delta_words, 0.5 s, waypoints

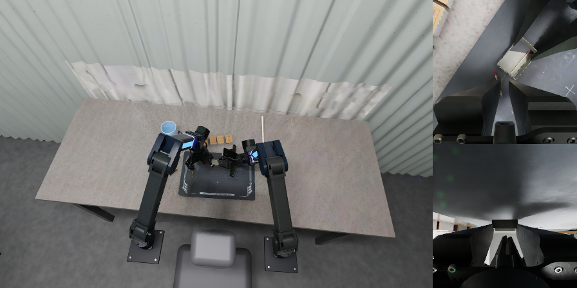R 19 1144 515, -84 54 11, -13 0 -99, 31. L -42 1123 520, 30 96 2, 53 -15 -84, 10. Camera 1161, 0 88 48, 100 0 0

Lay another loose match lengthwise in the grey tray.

R right 0 close 10 L left 10 down 10 away 2 tipnear 3 ccw 14 tipleft 2 open 1
